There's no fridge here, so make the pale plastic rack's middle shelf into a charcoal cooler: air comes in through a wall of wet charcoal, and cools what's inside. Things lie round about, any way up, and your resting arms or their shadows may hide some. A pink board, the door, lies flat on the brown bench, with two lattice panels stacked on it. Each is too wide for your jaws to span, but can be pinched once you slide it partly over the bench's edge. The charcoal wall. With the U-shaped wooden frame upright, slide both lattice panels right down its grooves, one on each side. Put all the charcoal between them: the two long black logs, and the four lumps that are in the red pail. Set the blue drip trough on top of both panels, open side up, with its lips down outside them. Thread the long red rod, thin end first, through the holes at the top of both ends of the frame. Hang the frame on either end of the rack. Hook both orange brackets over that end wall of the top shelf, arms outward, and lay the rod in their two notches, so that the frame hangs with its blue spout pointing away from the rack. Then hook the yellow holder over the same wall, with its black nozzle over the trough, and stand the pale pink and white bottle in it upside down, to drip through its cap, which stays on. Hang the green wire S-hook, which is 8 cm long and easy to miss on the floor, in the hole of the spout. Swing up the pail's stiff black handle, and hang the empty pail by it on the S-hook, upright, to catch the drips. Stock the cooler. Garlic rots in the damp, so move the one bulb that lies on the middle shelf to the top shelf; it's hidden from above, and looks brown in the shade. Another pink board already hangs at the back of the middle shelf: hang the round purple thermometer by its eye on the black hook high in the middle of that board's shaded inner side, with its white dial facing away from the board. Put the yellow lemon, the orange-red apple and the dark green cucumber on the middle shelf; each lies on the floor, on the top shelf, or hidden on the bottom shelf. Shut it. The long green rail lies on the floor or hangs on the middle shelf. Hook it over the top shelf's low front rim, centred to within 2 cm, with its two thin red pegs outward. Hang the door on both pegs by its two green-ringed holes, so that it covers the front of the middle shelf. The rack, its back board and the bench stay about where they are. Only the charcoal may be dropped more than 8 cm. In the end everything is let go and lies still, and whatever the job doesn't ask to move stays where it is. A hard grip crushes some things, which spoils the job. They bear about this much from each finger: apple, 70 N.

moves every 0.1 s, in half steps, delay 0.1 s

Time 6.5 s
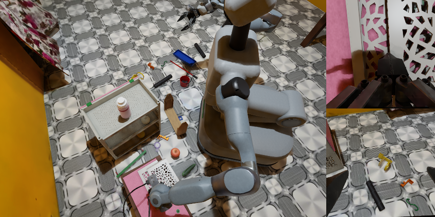C560 R528712533419556484479497598102e668684502 L488796281489597523589499547000e573675271

L494452504
L494470504
L495490504
hold
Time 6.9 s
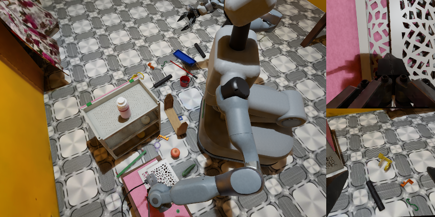C560 R528712533419556484479497598102e668684502 L487790280488597523588500547000e576676272

hold
hold
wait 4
L500500500496504512525
L500500500494506521525
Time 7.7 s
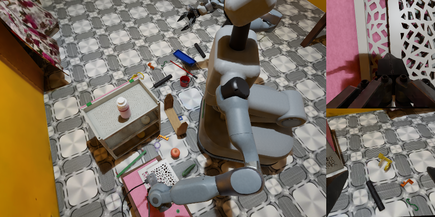C560 R528712533419556484479497598102e668684502 L487790280485596522589504545004e581678272

L511500510494506529520
L513496514493508535506
L523496516495508531500
L526496515494508529500
